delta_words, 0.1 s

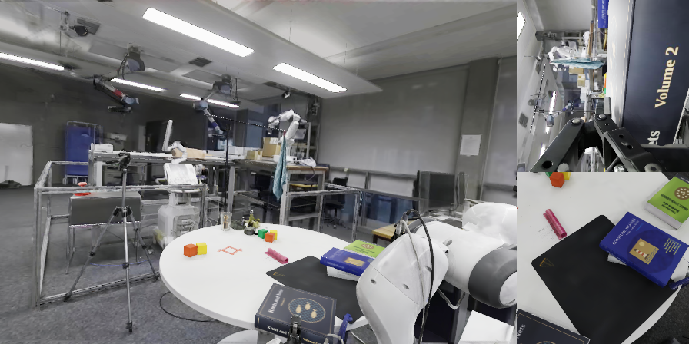R 160 526 739, 24 0 97, 1 100 0, 55. Camera 549, 1 7 100, 100 -8 0

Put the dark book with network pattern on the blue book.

R near 1 tipaway 0 close 27
